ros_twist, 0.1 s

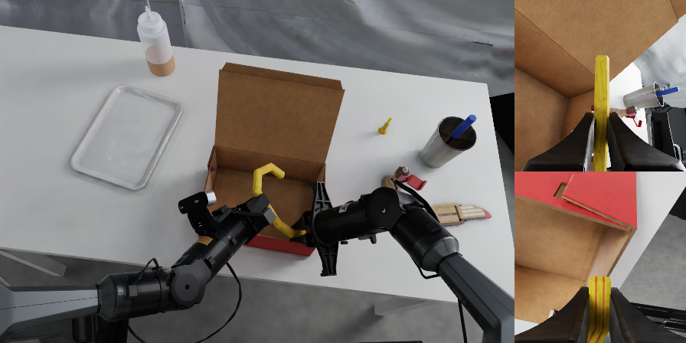R 210 -68 135, -1 52 -85, -97 -22 -13, 13. L 239 14 195, 81 -45 -39, 4 -61 79, 10. Camera -2 14 851, 42 2 -91, 14 -99 5

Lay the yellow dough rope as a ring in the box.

right_twist: {linear: {x: 0.040, y: -0.002, z: -0.003}, angular: {x: -0.01, y: -0.50, z: 0.54}}
right_gripper: {position: 0.000}
left_twist: {linear: {x: -0.002, y: -0.008, z: -0.005}, angular: {x: -0.04, y: 0.03, z: -0.04}}
left_gripper: {position: 0.000}
